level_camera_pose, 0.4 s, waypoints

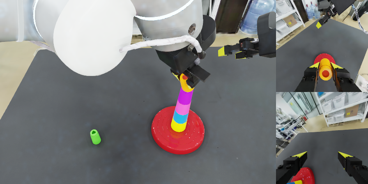R 289 403 513, -52 66 53, 85 40 34, 85. L 110 345 343, 32 91 25, 62 0 -79, 29. Camera 592, -2 75 66, 100 2 0
R572601378448566553585540534085 L528586336532591525562500421029

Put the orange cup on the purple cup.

L529585338524595519562500422015
